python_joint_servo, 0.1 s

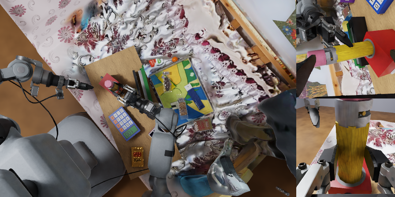R joints -22 65 -27 79 33 -2 -68, 367 153 251, -31 92 -26, 95 32 -1, 37. L joints 148 -29 -77 -130 44 -30 -7, 288 203 288, 58 -70 -41, -31 28 -91, 100. Camera 438 -45 1390, 2 5 -100, 78 -63 -1
right.servo_j([-0.389, 1.131, -0.472, 1.375, 0.574, -0.027, -1.181])
right.gripper.move(0.037)
left.servo_j([2.588, -0.512, -1.336, -2.261, 0.767, -0.523, -0.128])
left.gripper.move(0.100)

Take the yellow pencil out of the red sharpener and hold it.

right.servo_j([-0.380, 1.123, -0.464, 1.401, 0.583, -0.058, -1.179])
right.gripper.move(0.000)
left.gripper.move(0.060)
